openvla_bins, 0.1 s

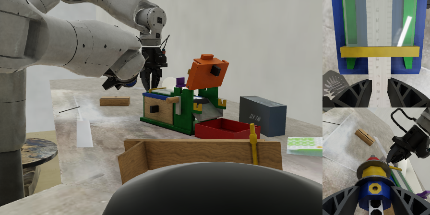R -94 -84 1022, -2 12 99, 78 -62 9, 36. L -40 -68 1305, 0 98 19, -77 12 -63, 25. Camera 294, 0 -98 -19

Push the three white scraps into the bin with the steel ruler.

128 128 128 128 128 128 64 128 128 128 128 128 128 119
